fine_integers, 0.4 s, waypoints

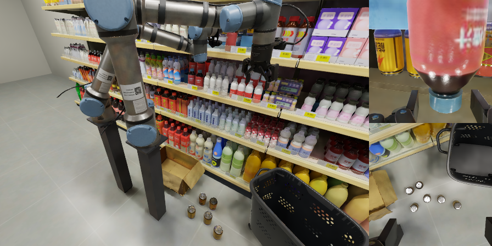R 283 -630 1052, 16 -6 -99, -34 -94 0, 88. L 639 -346 1265, 96 -27 7, 27 96 0, 55. Camera -455 -775 1298, 69 49 -54, 58 -81 0
28323,-63011,105239,30567,-5380,2609,8760,63854,-34566,126486,2051,14934,-2201,5475

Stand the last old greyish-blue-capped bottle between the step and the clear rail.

28324,-63005,105244,30568,-5381,2607,8722,64414,-34728,126468,2049,14937,-2198,5002
